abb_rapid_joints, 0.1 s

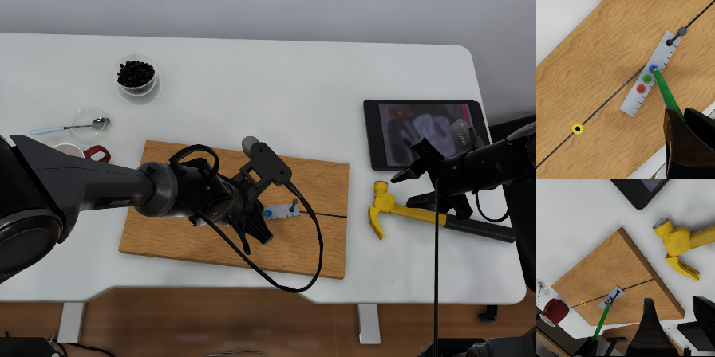R joints -12 112 -45 46 44 -7, 303 -276 134, 13 49 -86, -68 -59 -44, 44. L joints -50 119 -58 8 15 -10, 263 -7 129, 22 -23 -95, -75 -66 -1, 9. Camera -10 -8 844, 42 -4 -91, -1 -100 4
T_ROB_R: MoveAbsJ [-12.1,112.2,-45.5,46.3,43.8,-7.4], vmax, fine, tool0;
T_ROB_R: g_MoveTo 44.4;
T_ROB_L: MoveAbsJ [-50.1,119.1,-57.9,8.0,14.7,-9.9], vmax, fine, tool0;
T_ROB_L: g_MoveTo 9.1;

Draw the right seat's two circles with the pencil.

T_ROB_R: g_MoveTo 44.7;
T_ROB_L: MoveAbsJ [-54.0,119.3,-57.1,8.8,15.3,-10.6], vmax, fine, tool0;
T_ROB_L: g_MoveTo 0.0;
